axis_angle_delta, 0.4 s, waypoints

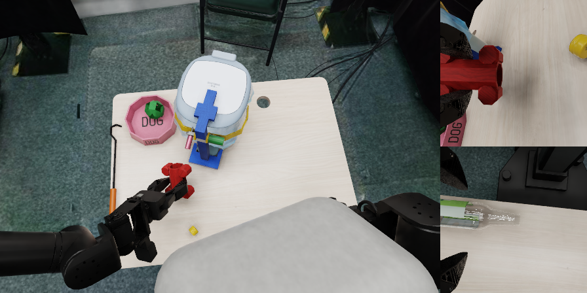R 150 -247 116, -3 11 -99, 99 11 -1, 92. L 329 146 93, 56 -42 -71, 25 91 -34, 46. Camera 153 33 914, 31 -3 -95, -9 -100 0

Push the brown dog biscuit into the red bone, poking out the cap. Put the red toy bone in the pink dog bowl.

right position: -1.3 -5.1 -0.6; rotation: -0.83 -0.19 -0.52 7.9; gripper: 9.2
left position: 4.2 1.6 0.0; rotation: -0.21 0.51 0.83 12.3; gripper: 0.0
